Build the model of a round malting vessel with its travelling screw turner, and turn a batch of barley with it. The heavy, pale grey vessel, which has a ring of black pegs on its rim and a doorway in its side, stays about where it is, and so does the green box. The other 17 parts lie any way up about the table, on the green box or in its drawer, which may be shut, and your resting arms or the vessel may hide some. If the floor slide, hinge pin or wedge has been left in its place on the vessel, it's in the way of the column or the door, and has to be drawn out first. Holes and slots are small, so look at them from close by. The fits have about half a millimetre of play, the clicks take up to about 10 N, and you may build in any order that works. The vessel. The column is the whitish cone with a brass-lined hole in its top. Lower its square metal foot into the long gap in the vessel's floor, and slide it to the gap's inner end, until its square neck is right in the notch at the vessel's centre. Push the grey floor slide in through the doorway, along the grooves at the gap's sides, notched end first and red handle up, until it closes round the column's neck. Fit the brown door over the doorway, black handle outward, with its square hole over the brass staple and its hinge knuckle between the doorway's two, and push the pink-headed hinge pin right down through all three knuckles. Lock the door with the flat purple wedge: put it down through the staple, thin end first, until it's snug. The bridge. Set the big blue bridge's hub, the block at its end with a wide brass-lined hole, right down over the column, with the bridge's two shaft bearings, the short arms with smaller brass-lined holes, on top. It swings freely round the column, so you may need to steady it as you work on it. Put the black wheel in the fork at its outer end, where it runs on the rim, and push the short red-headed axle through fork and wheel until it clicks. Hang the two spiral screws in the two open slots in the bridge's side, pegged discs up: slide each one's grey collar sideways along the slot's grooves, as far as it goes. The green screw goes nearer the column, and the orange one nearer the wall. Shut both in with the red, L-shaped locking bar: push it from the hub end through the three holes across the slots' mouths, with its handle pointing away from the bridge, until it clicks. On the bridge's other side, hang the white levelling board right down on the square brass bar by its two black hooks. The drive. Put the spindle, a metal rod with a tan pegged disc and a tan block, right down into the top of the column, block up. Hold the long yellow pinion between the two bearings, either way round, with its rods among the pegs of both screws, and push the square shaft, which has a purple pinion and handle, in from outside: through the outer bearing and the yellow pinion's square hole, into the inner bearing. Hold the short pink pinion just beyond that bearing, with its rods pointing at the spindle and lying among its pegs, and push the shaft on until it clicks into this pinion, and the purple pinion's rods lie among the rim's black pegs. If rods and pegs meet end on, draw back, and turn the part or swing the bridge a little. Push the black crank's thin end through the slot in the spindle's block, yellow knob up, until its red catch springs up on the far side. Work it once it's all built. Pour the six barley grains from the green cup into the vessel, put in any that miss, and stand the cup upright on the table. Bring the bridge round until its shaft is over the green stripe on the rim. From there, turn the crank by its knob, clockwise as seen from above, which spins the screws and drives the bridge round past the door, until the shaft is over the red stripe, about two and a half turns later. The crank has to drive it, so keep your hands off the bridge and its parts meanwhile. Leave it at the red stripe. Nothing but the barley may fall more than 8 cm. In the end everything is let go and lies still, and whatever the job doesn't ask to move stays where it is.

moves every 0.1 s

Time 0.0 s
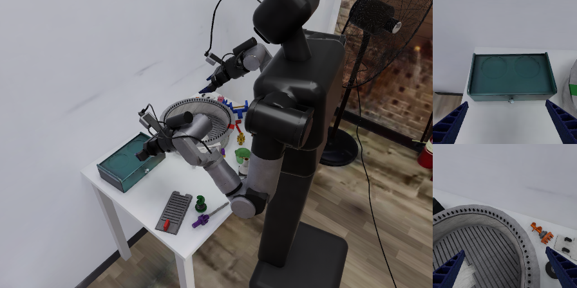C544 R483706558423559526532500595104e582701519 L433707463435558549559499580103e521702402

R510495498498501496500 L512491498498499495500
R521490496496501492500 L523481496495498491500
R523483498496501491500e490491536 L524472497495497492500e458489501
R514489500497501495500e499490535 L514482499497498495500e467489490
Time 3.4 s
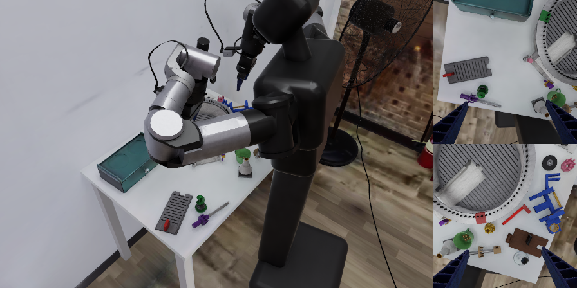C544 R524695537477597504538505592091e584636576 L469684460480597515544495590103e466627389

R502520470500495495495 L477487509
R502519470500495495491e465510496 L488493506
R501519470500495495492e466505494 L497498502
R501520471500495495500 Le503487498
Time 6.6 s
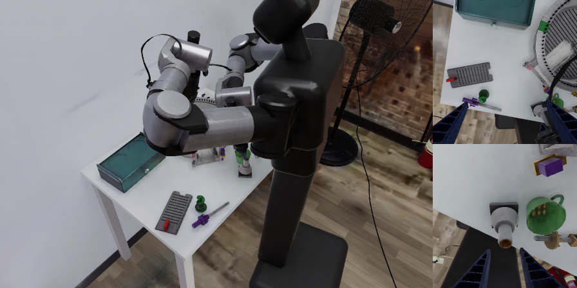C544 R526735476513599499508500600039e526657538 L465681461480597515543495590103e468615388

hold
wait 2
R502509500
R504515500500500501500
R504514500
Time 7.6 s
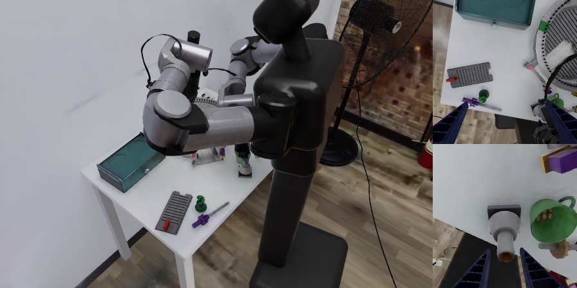C544 R528743476513599499508500600039e527661538 L465681461480597515543495590103e469615388

R500506500
R500506500
R500506500
R501506499
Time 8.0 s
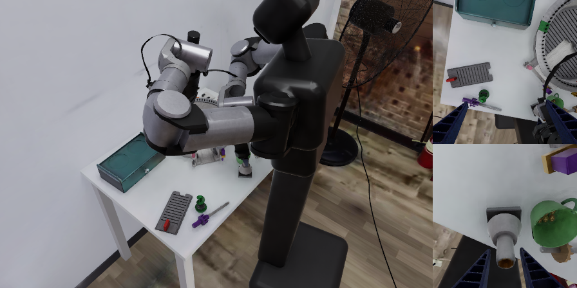C544 R528745476513599499508500600039e527662538 L465681461480597515543495590103e469615388

R500504499
hold
hold
R500501500500500501462
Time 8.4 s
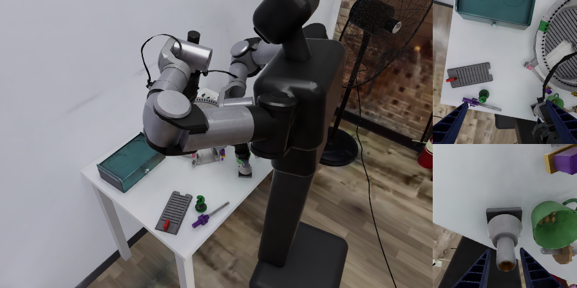C544 R528746476513599499509499600032e527662538 L465681461480597515543495590103e469615388

R500501500500500501462
R501500500500500500477
R500500500500500500479
R500500500500500500479
R500500500500500500479
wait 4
L501508505502506496500
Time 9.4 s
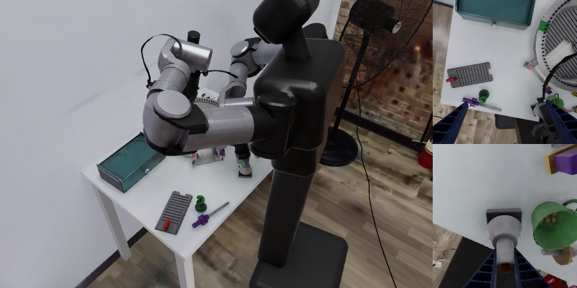C544 R528746476512599499508500600022e528662538 L465681462481597516545494589103e469616388

L502515509505511491500
L501518510506511489500
L501518510506511490500
R500488500 L501518511508511490500
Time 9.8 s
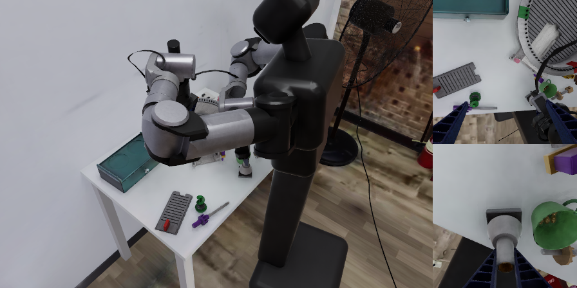C544 R529745476513599499508499600022e527662538 L467689466500597526560479578103e468621385

R500477500 L502519512509511490500
R496468500 L501518510509509491500
R496464501 L501518511509508492500
R496472501 L500513508506505495500
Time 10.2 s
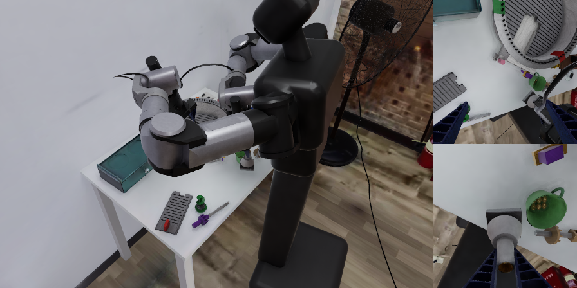C544 R529733476513599499508500600022e526656539 L467696471515592537566463565103e468628383

R491474505500499501490 L501511507506504495500
R488470510500498501490 L502512509509506495500
R485467511 L501515509509505494500
R485468512500497501490 L501515509509504494500
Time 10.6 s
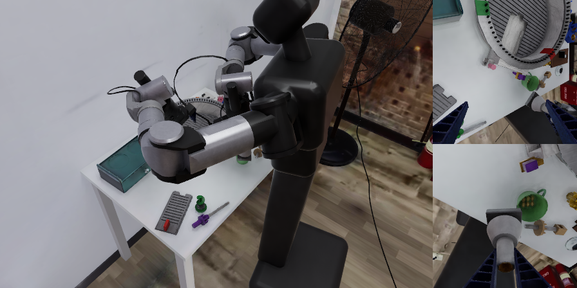C544 R525721479513599500506500600022e525649542 L468701474526585546568450554103e468634382

R482469514500496501490e498468509 L501515510510503495500
R481470515e499466510 L501515509510503496500
R477475518500498502490 L502516510510502496500
R475480521500496501490 L501516510511501496500e505527497
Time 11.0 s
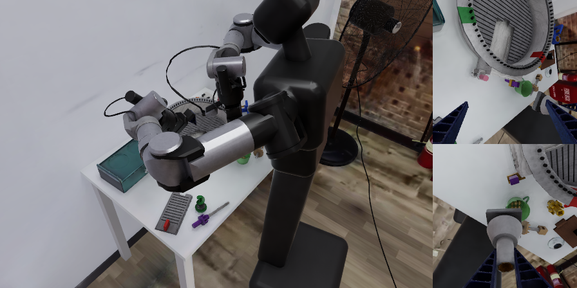C544 R518711486513599500500500600022e525638546 L469707478533575557568439542103e469641381

R475481522501496500490 L502516510511501497500e506529497
R474485523500496501490e504478508 L501517511511499497500
R473489524500496501490e505478508 L501517511512499498500
R473492526501497501490 L501518510512498498500
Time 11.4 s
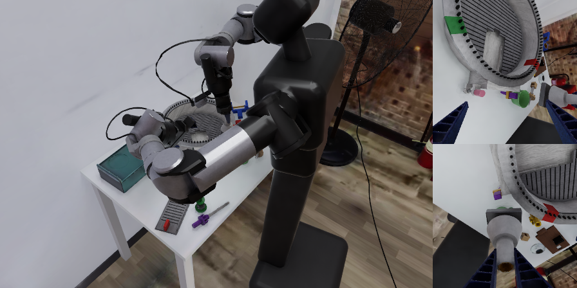C544 R508706496513599501492500600022e527632549 L470714483535563569566431530103e472652380

R474497525501497500490 L501518511511496499500
R473501526500496500490 L501519511510495500500
R473503526500496500490e501492501 L502519512510495500500
R475508526501497500490e500493500 L502519512510494501500
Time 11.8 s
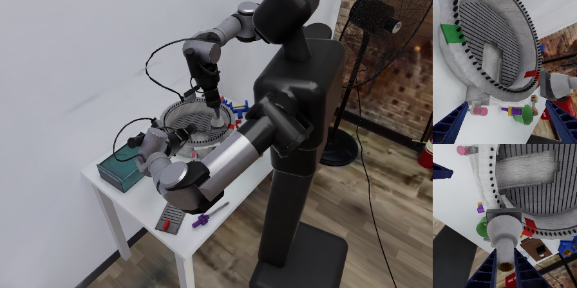C544 R499706505514599501486501599022e528631550 L470721487531553579565428524103e476661378

R475511525501497501490 L501519511509492502500
R475513524501497500490 L501519511508491502500
R478518521500497500490 L502519511507491503500
R480522520500497500490 L503519511505491504500
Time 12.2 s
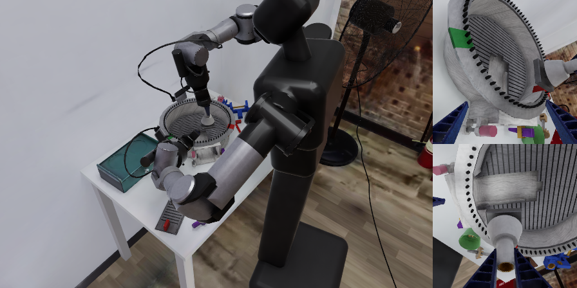C544 R488713515513599502479501598022e527633548 L470730492516544588565428524103e484672377

R482524519501497500490 L503518511505491504500
R485527515501498500490 L504510507503495502500
R488528512 L502503502
R491525510500499500490
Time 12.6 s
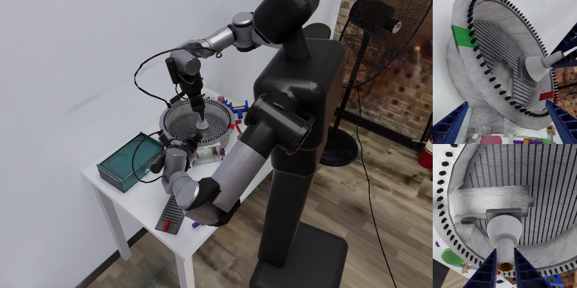C544 R483725521513599503476500597022e525639546 L471733495510541591566429525103e488676377

R492519508
R495515506
R496513504500499500490
R497512503
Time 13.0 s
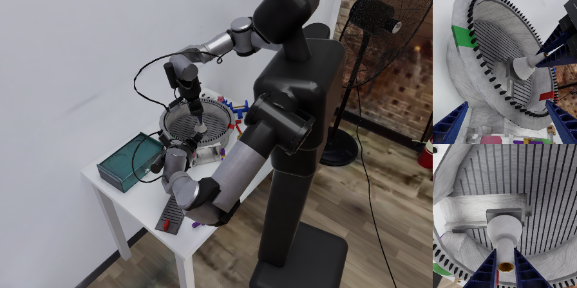C544 R481731523513599503475501597022e524643544 L471733495510541591566429525103e488676377

R497509503
R498507503
R498506502
R498506501
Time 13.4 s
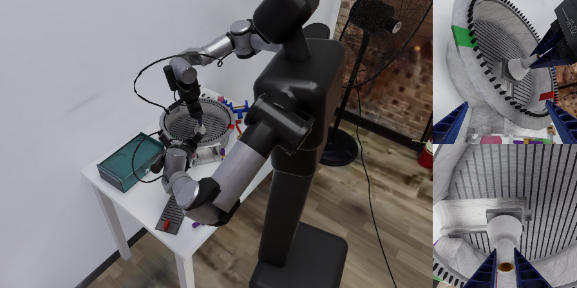C544 R480734524513599503475501597022e524644543 L471733495510541591566429525103e488676377

R498505502
R498505502
R498504502
R499502501
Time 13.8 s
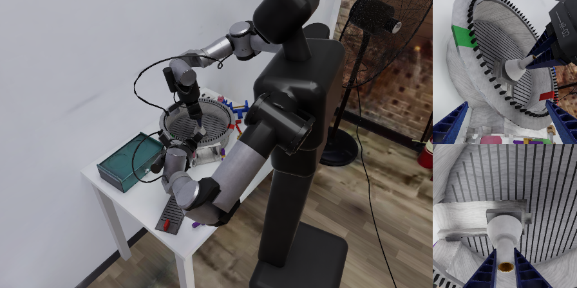C544 R480736524513599503475501597022e524646542 L471733495510541591566429525103e488676377

hold
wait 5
R499502501
R500506501501500501490
R500511501
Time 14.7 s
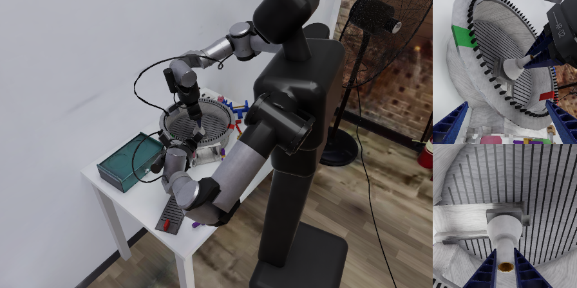C544 R479738525512599504474500597022e524646542 L471733495510541591566429525103e488676377

R502514500
R501515500
R501515500
R499508505
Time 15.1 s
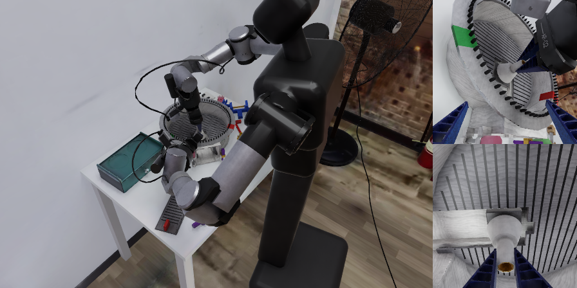C544 R480743525512599504474500597022e524649540 L471733495510541591566429525103e488676377

R498503510501500500490
R498500508
R498500507
R498500509
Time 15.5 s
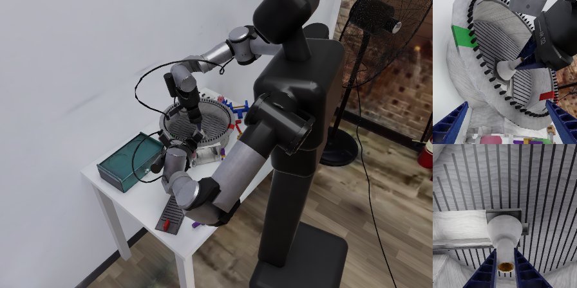C544 R479744527512599504474499597022e524650540 L471733495510541591566429525103e488676377

R498500509
R498500508
R498500508
R498500508
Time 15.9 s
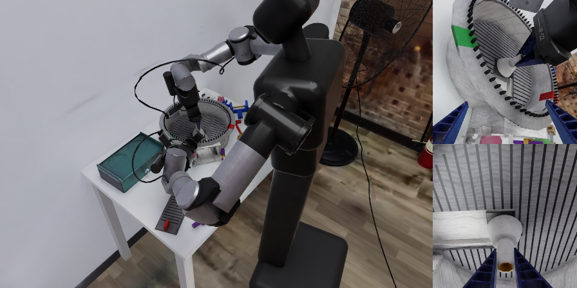C544 R478744529512599504474499597022e524650540 L471733495510541591566429525103e488676377

R498500508
R499500507
R500500504
R500500503
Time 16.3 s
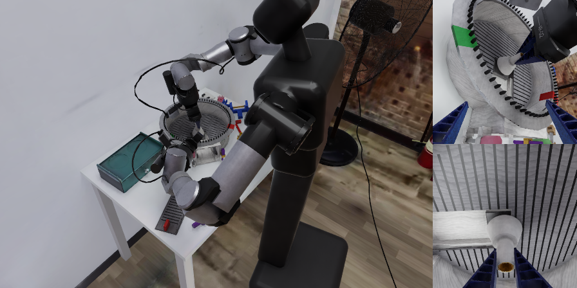C544 R478744531512599504474499597022e524650540 L471733495510541591566429525103e488676377

R500500503
R500500503
R500500503
R500500503
R500500503
R500500503
R500500503
R500500503
R500500503
R500500502
R499500502
R499500502
R499500502
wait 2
R499500502
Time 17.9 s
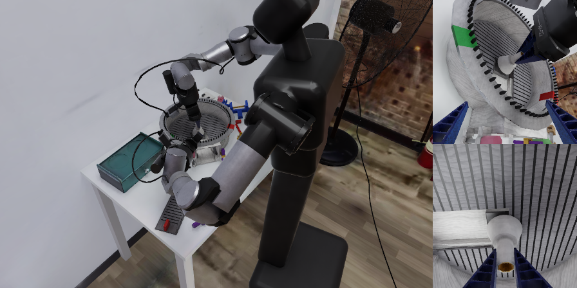C544 R478744531512599504474499597022e524650540 L471733495510541591566429525103e488676377

R498500504
R498500506
R499500504
hold
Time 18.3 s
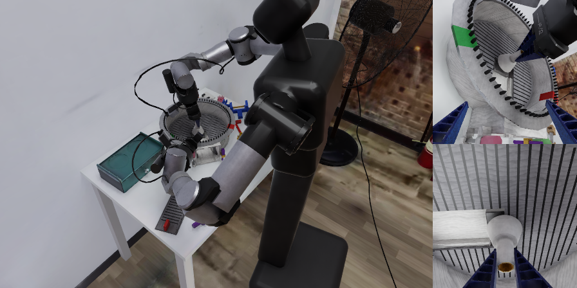C544 R478744533512599505474499597022e524650540 L471733495510541591566429525103e488676377

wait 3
R499500500501500500514
R500500500501500500509
R500500499500500500506
R500500496
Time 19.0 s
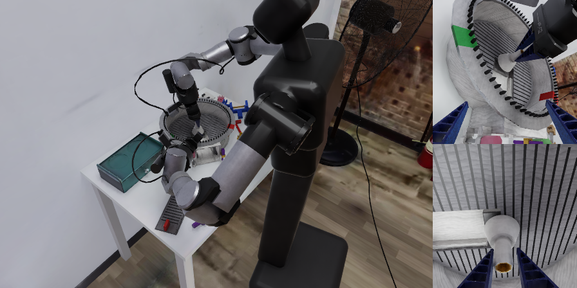C544 R477744534512599506474497597031e524650540 L471733495510541591566429525103e488676377

R500500496
R500500497
R500500497
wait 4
R499492499 L497500489495496505493
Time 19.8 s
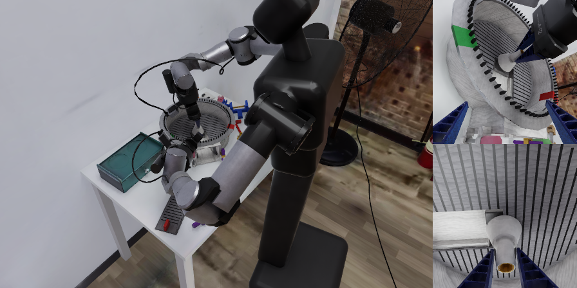C544 R477743533512599505474498597031e524649540 L470733494507543590566430528102e487674376

R498484499 L495499479491492511493
R497480501 L497498479492495511494
R499488502 L503497486496500506500
R500496502 L502498494498501503500e486477504
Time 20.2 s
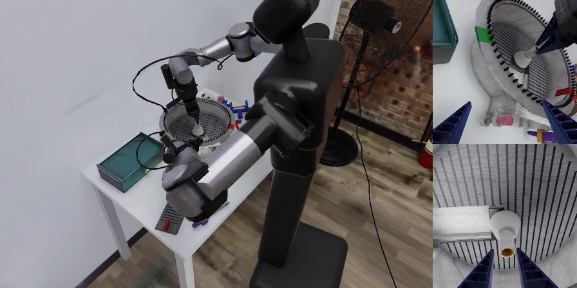C544 R477738532512599505474498596031e523646541 L469733487496551586572441538095e479658373

R501500502 Le491488505
R501500502
R501500502 Le503503498
Le503503497
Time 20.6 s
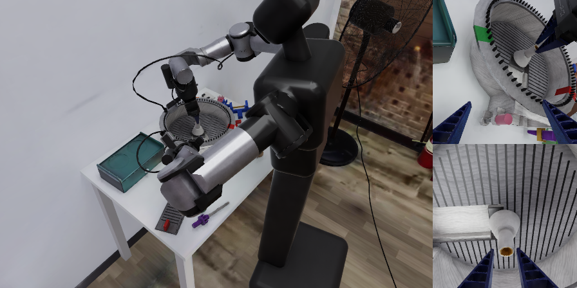C544 R477738533512599505474498597031e524646541 L469733487496551586572442538095e476655374

Le503503497
hold
hold
hold
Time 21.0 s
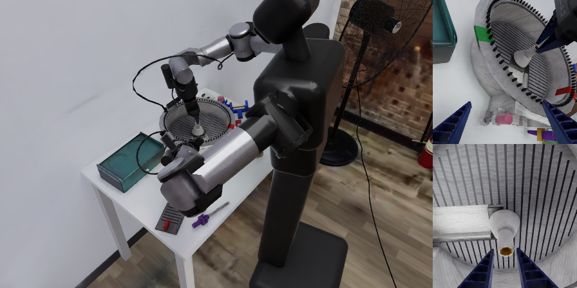C544 R477738533512599505474498597031e524646541 L469733487496551586572442538095e476655374

hold
hold
hold
hold
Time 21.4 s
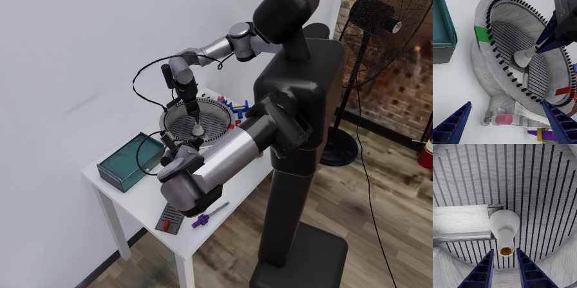C544 R477738533512599505474498597031e524646541 L469733487496551586572442538095e477655374

hold
L496502487501498507491
L493505474501496515491
L495508466500496516500
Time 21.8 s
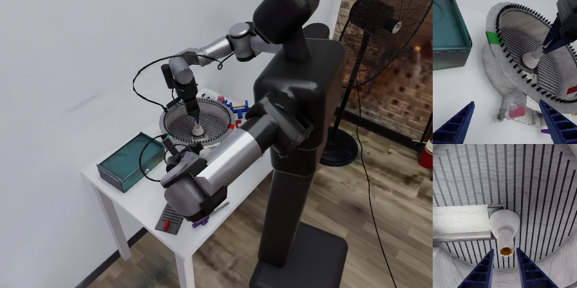C544 R477738533512599505474498597031e524646541 L466733480486548586579453540087e480654369

L497508467500498516500
L494508466500499516491
L493507465500500516491
L495506478499499509495
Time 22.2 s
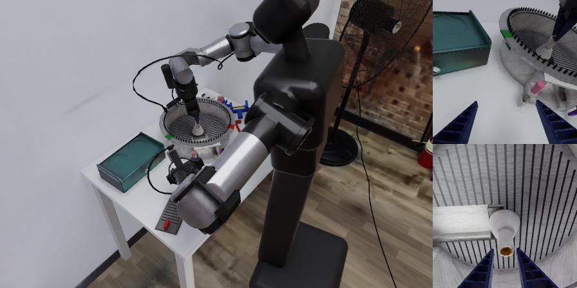C544 R477738533512599505474498597031e524646541 L463736467474543587587472540078e487654361

L496507478499501509491
L494505472500504514491
L495509473498503509495
L495508474497504508491
